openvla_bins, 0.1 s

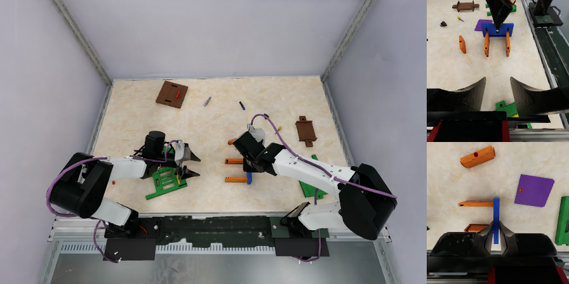R 144 93 853, 1 -1 100, 100 2 -1, 13. L -62 99 858, 96 13 23, 0 88 -48, 60. Camera 862, -3 -48 -88

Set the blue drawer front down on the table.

128 128 128 128 128 128 0 128 128 128 128 128 128 175
